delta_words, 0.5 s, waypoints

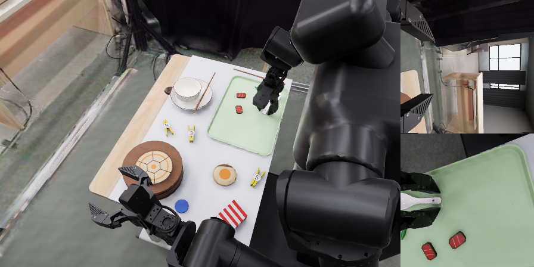R 269 889 748, 8 99 11, -81 0 58, 34. L -259 678 311, -83 28 49, 51 0 86, 108. Camera 909, 0 82 58, 100 0 0

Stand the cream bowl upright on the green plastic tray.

R left 8 up 24 tipaway 0 open 3
